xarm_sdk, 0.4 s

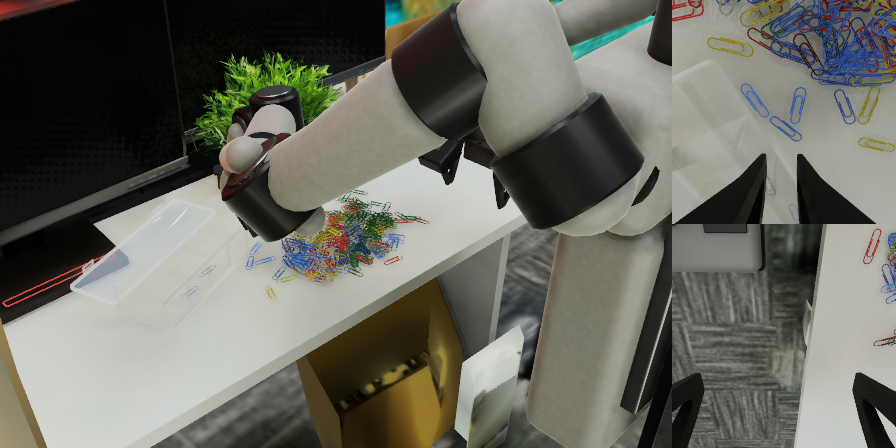R 297 -178 144, -3 1 -100, 100 0 -3, 89. L 532 39 66, 4 -2 -100, -99 14 -5, 18. Camera -270 646 773, 59 -57 -58, -70 -72 0
right.set_servo_cartesian([297.2, -177.9, 143.8, -178.4, -0.5, 90.2])
right.set_gripper_position(845)
left.set_servo_cartesian([532.3, 39.1, 66.4, -177.3, -0.6, -97.9])
left.set_gripper_position(170)

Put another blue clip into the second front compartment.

left.set_servo_cartesian([524.3, 29.5, 45.5, -178.9, -0.2, -102.7])
left.set_gripper_position(185)
